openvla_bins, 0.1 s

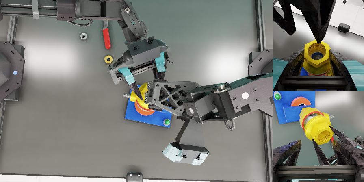R 64 16 577, -38 0 92, -90 -20 -38, 61. L 34 4 614, 31 88 37, -93 36 -9, 44. Camera 811, 1 -18 -98

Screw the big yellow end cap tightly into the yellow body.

128 128 128 128 128 128 253 128 128 128 128 128 128 130
